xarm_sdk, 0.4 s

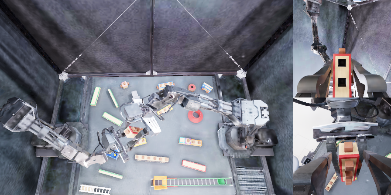R -34 90 373, -45 63 -63, 86 50 -11, 54. L -26 66 316, 50 -86 -7, 85 51 -12, 31. Camera -188 18 1056, 40 2 -92, 0 -100 -2
right.set_servo_cartesian([-34.5, 90.5, 373.1, -169.8, -50.3, 112.6])
right.set_gripper_position(778)
left.set_servo_cartesian([-26.4, 65.7, 316.3, -118.5, 81.8, -178.0])
left.set_gripper_position(445)

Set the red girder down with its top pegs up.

right.set_servo_cartesian([-33.8, 91.7, 369.8, -169.7, -50.1, 112.7])
right.set_gripper_position(795)
left.set_gripper_position(8)
